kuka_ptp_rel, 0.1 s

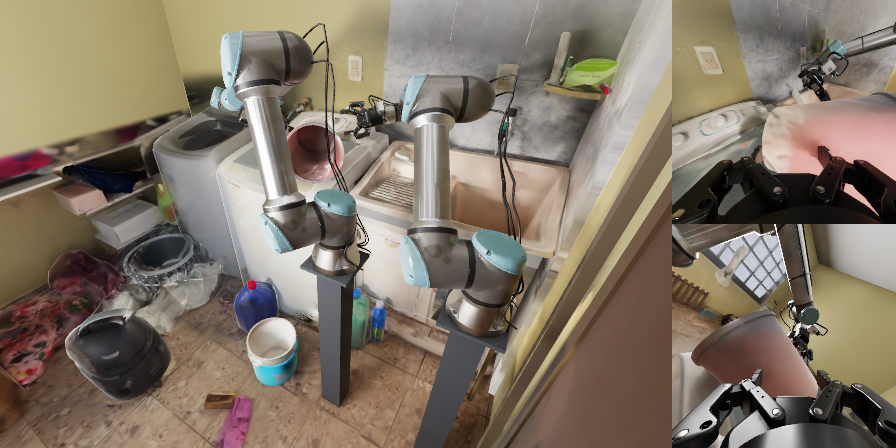R joints 116 -44 55 -60 -13 0, 479 462 1061, -56 81 -16, 48 48 73, 88. L joints 148 -66 91 -99 -152 -67, 401 658 1037, 69 -57 -45, -67 -74 -8, 87. Camera -656 -177 1442, 71 42 -56, 51 -86 0

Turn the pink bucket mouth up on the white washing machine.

R: PTP_REL {A1 -0.11, A2 0.21, A3 -0.22, A4 0.32, A5 -0.03, A6 3.38}
L: PTP_REL {A1 -0.15, A2 -0.01, A3 0.06, A4 -0.33, A5 -0.04, A6 -0.33}
